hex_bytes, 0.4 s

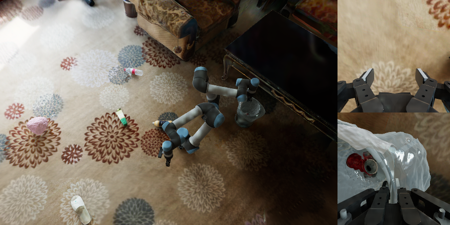R 776 2046 1208, 5 100 -5, -2 5 100, 7. L 0 2051 587, 7 99 -15, 23 13 96, 71. Camera 2345, 0 89 46, 100 0 0

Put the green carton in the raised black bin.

ABEC6076D84F78F967FFFD1EAA87A786478B983288
